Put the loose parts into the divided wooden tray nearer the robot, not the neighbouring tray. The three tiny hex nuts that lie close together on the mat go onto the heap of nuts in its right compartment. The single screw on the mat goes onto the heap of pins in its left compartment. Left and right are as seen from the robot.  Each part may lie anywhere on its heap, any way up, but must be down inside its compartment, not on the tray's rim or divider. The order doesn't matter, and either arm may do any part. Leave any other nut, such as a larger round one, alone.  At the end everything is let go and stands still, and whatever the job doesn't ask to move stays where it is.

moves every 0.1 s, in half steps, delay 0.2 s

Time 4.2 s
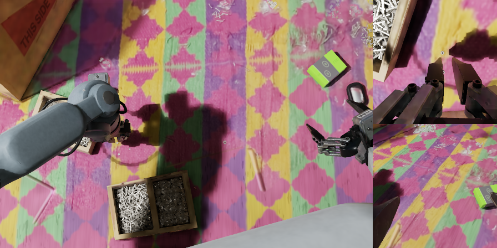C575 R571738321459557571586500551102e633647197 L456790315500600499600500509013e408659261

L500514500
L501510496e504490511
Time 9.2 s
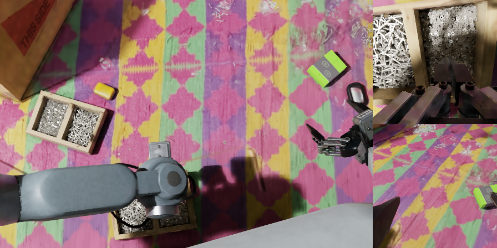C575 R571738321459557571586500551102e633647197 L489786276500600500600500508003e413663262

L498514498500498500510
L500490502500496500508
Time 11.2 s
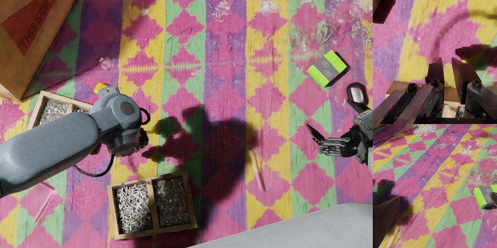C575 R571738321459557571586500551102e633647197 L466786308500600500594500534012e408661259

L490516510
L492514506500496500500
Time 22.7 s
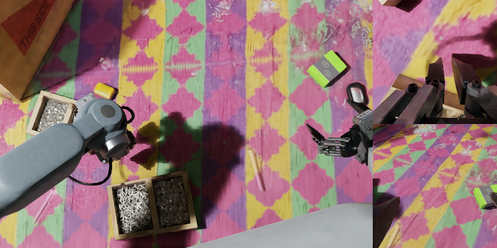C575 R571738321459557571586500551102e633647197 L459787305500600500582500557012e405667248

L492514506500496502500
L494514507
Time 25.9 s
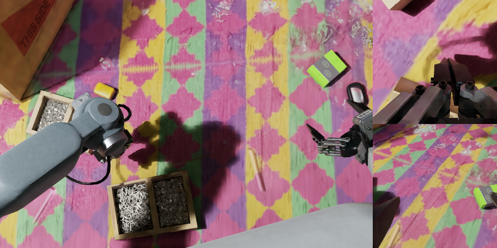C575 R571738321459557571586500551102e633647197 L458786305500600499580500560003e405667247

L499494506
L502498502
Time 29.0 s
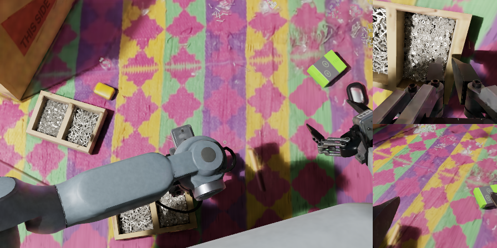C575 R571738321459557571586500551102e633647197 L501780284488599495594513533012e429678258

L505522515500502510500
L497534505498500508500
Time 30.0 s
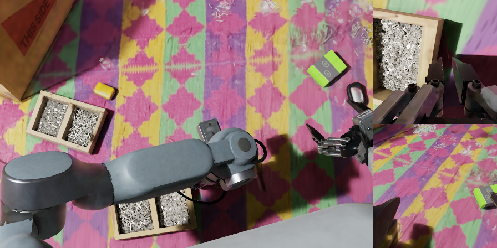C575 R571738321459557571586500551102e633647197 L505790287479597492592522532012e444678266

L495516497e512496509
L497508497e508494510
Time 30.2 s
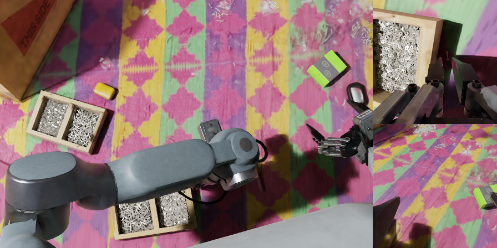C575 R571738321459557571586500551102e633647197 L505791287478597492592523532012e445678266

L495502503
L497502503
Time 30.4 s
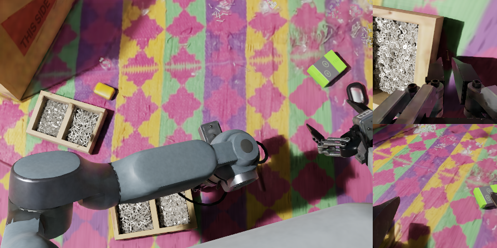C575 R571738321459557571586500551102e633647197 L505792286478597492592524532012e445677267

hold
hold
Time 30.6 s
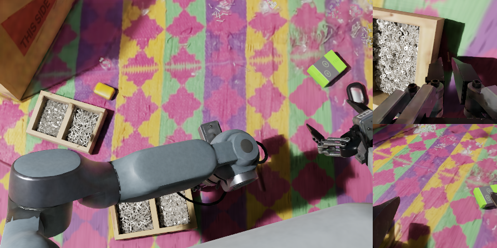C575 R571738321459557571586500551102e633647197 L505792286478597492592524532012e445677267

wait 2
L500506500500500500496
L502510498
L501512496
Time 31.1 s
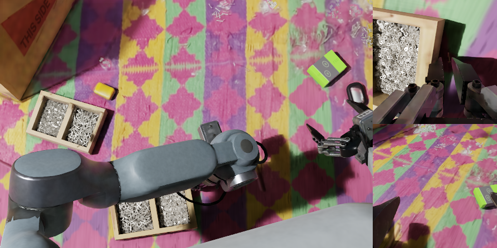C575 R571738321459557571586500551102e633647197 L505792287478597492592524532010e446677267

L501512494
L501508496
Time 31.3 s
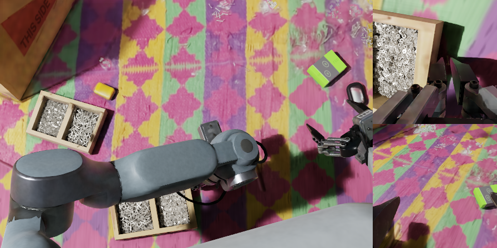C575 R571738321459557571586500551102e633647197 L505793287478597492592524532008e446678267

L501506496
L501504496
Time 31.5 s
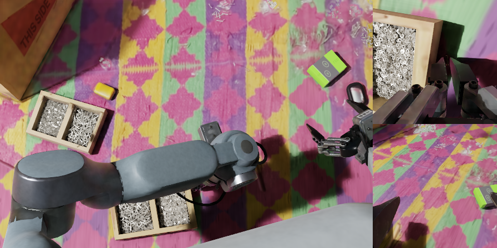C575 R571738321459557571586500551102e633647197 L505794287478597492592524532008e447678266

L501504496
L501502496500500500495
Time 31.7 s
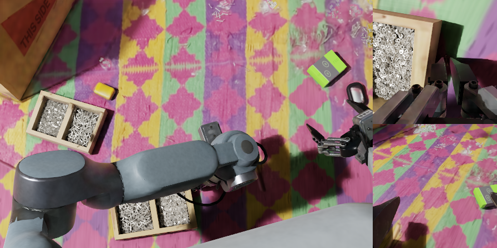C575 R571738321459557571586500551102e633647197 L505794287478597492592524532008e447678266

L501502496500500500495
L501502496498500500495
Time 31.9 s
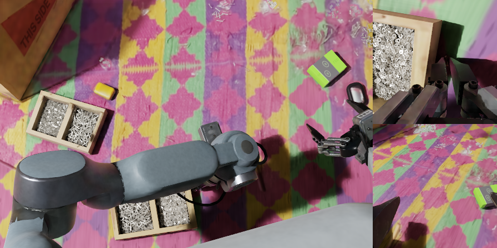C575 R571738321459557571586500551102e633647197 L505794287478597492592524532003e447678266

hold
hold
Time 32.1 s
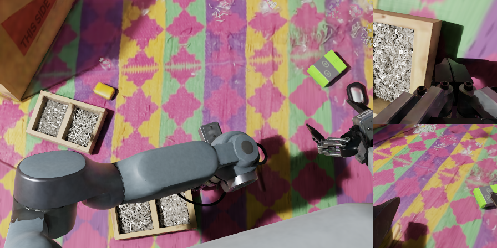C575 R571738321459557571586500551102e633647197 L505794286478597492592524532001e447678266

hold
L500484498500500500508
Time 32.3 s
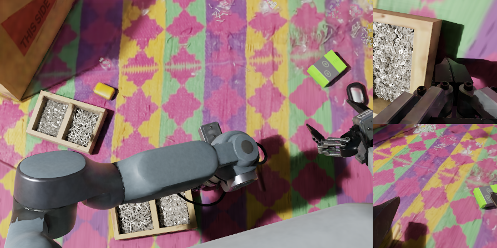C575 R571738321459557571586500551102e633647197 L505794286478597492592524532001e447678266

L500466498
L503440503
L504426509
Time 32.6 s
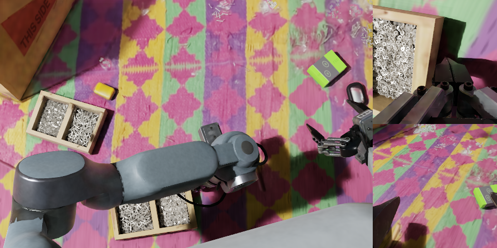C575 R571738321459557571586500551102e633647197 L505791285477597491591525532001e445677267

L506450510
L505480507e497484514
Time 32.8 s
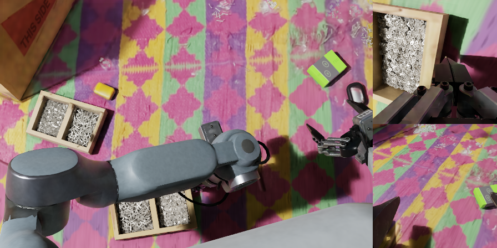C575 R571738321459557571586500551102e633647197 L505784286477597491592524532001e443675268

L500496502e500490510
L497496505
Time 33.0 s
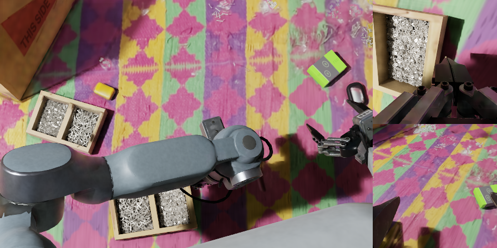C575 R571738321459557571586500551102e633647197 L505783286478597491592524532001e443674269

L501496504
L501496504
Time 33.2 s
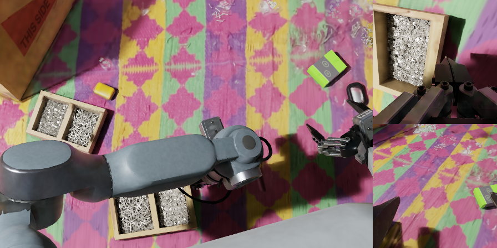C575 R571738321459557571586500551102e633647197 L505783286478597491592524532001e442674270

L499498504
hold
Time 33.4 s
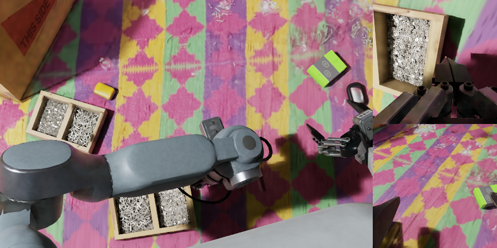C575 R571738321459557571586500551102e633647197 L505783286478597492592524532001e442674270

hold
hold
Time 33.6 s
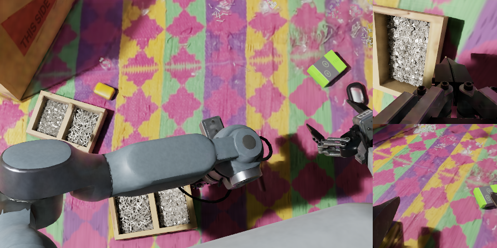C575 R571738321459557571586500551102e633647197 L505783286478597492592524532001e442674270

L489494495
L477486493501500496500
L456488488502500492500
L444490485504500491500
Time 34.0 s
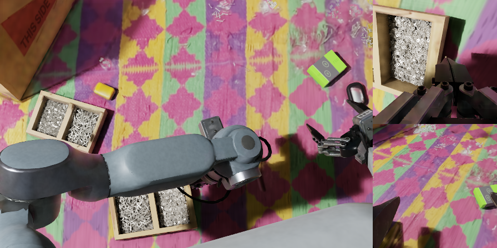C575 R571738321459557571586500551102e633647197 L502781285479598492592522532001e437672269

L439494482504500493500e423470488
L443496479502500490500e427466487
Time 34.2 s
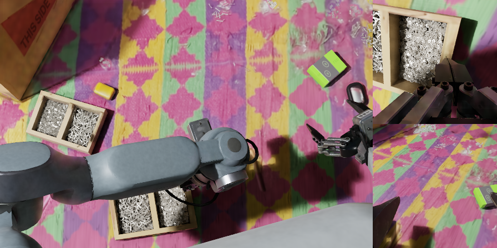C575 R571738321459557571586500551102e633647197 L497781284482598493592520533001e431671268

L439496482504500491500
L437498479504500493500
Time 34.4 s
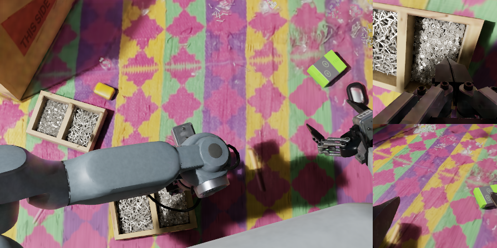C575 R571738321459557571586500551102e633647197 L490781282486599495593515533001e422667265

L441498478502502492500
L441498480502502490500
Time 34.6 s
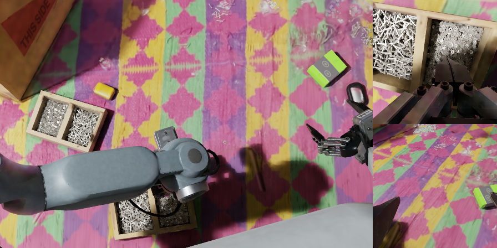C575 R571738321459557571586500551102e633647197 L485781281488599496593513534001e416665263

L437500481504500491500
L437502477504500493500
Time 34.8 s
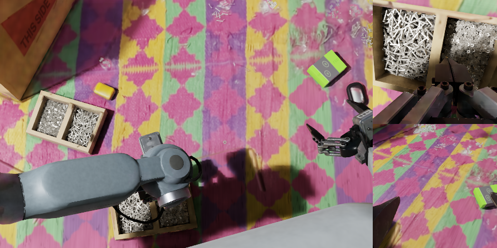C575 R571738321459557571586500551102e633647197 L479780279491600497594509533001e409662259

L449520480502500492500
L458536484502500492500
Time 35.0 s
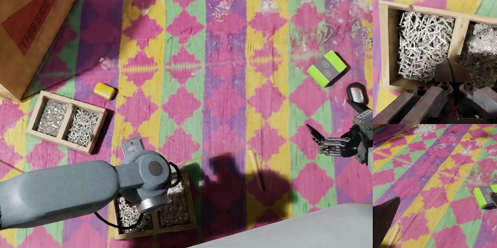C575 R571738321459557571586500551102e633647197 L473781277494600498594506533001e403660254

L472542489501500494500
L484542490501500496500e496516474
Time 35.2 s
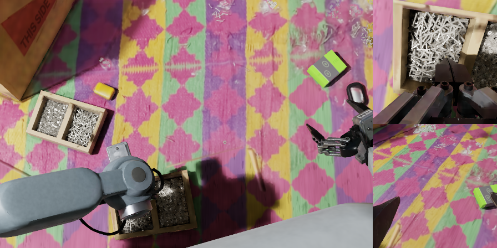C575 R571738321459557571586500551102e633647197 L469784276498600500594502533001e400659251

L495526497500500498514e500516484
L495514495498498500512
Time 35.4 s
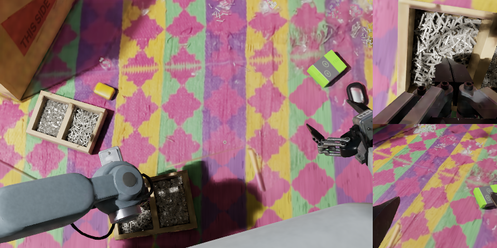C575 R571738321459557571586500551102e633647197 L468788275500600500595500532003e399660248

L498492502500498500508
L498478500
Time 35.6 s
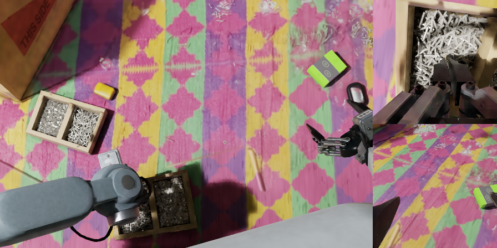C575 R571738321459557571586500551102e633647197 L467789275500600500595500532011e399660248

L494450501500500500532
L489430504500500500532
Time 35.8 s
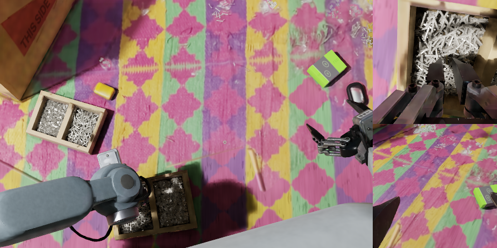C575 R571738321459557571586500551102e633647197 L467787274500600499594501533012e398659247

L480420508502500498538
L474418504502500498522
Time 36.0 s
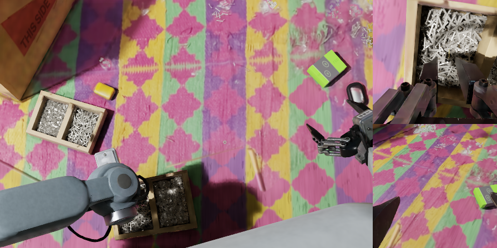C575 R571738321459557571586500551102e633647197 L465779274499600499594501533042e394655246

L467422503502500498513e458460458
L469424503e463462455
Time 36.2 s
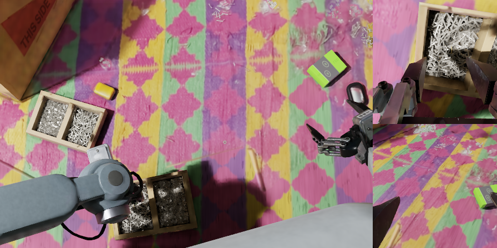C575 R571738321459557571586500551102e633647197 L462773274499600499594501533056e391652244

L477444503
L487462503
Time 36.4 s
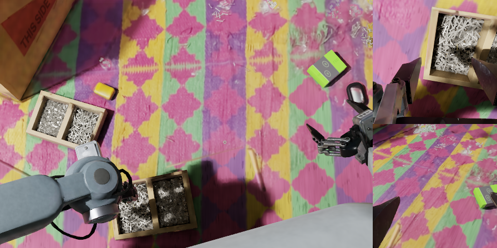C575 R571738321459557571586500551102e633647197 L458765274500600500594501533059e388648240

L493482503
L497494503
